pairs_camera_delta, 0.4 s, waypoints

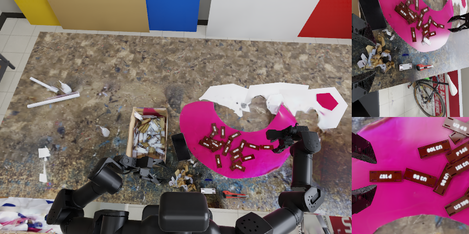R 570 171 1276, -9 41 91, 2 -91 41, 44. L -53 278 1066, 73 35 59, -10 91 -41, 50. Camera 1280, 0 -41 -91

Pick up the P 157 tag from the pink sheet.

R: position x=-7 y=+10 z=+36 rotation rx=-0.2 ry=-0.2 rz=+0.0 grip=-1 | L: position x=+0 y=+0 z=+0 rotation rx=-0.1 ry=+0.0 rz=+0.0 grip=-1
